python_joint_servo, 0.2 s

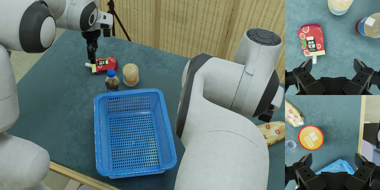R joints 1 -40 -1 -153 0 113 46, 335 -252 319, 1 1 -100, -100 2 -1, 85. L joints 5 19 4 -116 -1 136 30, 594 342 152, 1 1 -100, -91 -41 -1, 85. Camera -225 -236 1062, 59 26 -77, 40 -91 0
right.servo_j([0.011, -0.706, -0.012, -2.670, -0.003, 1.977, 0.800])
right.gripper.move(0.085)
left.servo_j([0.090, 0.338, 0.069, -2.028, -0.022, 2.370, 0.522])
left.gripper.move(0.085)

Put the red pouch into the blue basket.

left.servo_j([0.098, 0.439, 0.070, -1.914, -0.044, 2.349, 0.502])
